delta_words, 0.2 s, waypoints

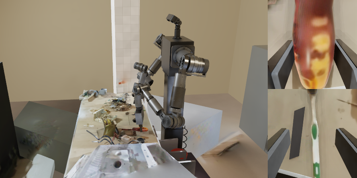R 15 808 1868, -25 96 -12, -39 1 92, 42. L 54 875 1566, 12 99 -2, 10 1 99, 34. Camera 896, 0 34 94, 100 0 0

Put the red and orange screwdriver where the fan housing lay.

R right 0 L near 1 tipaway 0 close 34
